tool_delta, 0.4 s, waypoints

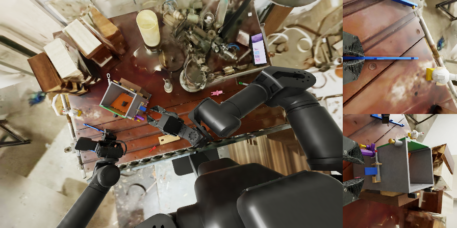R -102 513 8, -74 58 34, 47 7 88, 26. L -416 686 -111, -58 78 23, 37 0 93, 5. Camera 700, -1 100 0, 100 1 0

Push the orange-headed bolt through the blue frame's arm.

R466554456520513525529 L519501476500500500495
